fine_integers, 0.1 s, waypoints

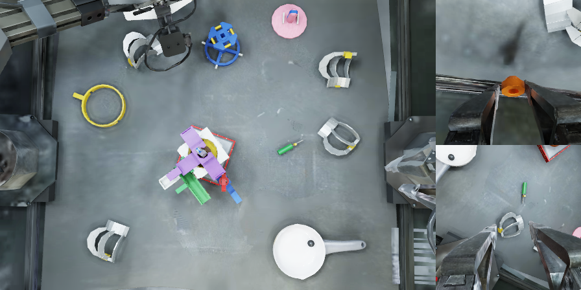R -26 -278 245, -6 44 -89, 78 58 24, 37. L 360 140 50, 35 14 -93, -33 94 2, 26. Camera -4 6 721, 6 0 -100, 0 -100 0
-2582,-27759,24534,-12060,-25651,-5618,3711,35955,14021,4998,-4642,27241,1156,2635

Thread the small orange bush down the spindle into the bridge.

-2574,-27740,24563,-11989,-25700,-5699,3735,33458,10964,11412,-4743,27256,887,0
